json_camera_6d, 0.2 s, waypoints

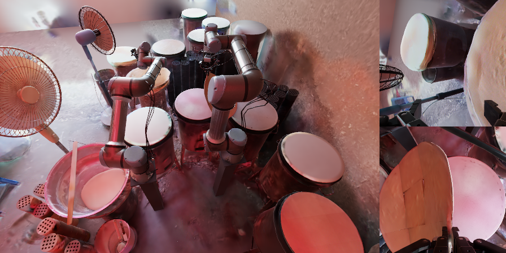R 128 -381 1253, 0 63 78, -97 -17 14, 8. L -495 -598 1576, -53 2 85, 47 84 27, 88. Camera 1823, 0 -64 -77
{"right": {"position": [0.128, -0.381, 1.253], "rotation": [-0.223, 0.756, -0.615, -0.975, -0.171, 0.144], "gripper": 0.008}, "left": {"position": [-0.495, -0.598, 1.576], "rotation": [0.704, -0.545, 0.456, 0.472, 0.838, 0.275], "gripper": 0.088}}

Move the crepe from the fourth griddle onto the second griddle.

{"right": {"position": [0.126, -0.380, 1.256], "rotation": [-0.224, 0.755, -0.616, -0.975, -0.171, 0.145], "gripper": 0.000}, "left": {"position": [-0.495, -0.598, 1.576], "rotation": [0.703, -0.545, 0.456, 0.472, 0.838, 0.274], "gripper": 0.087}}
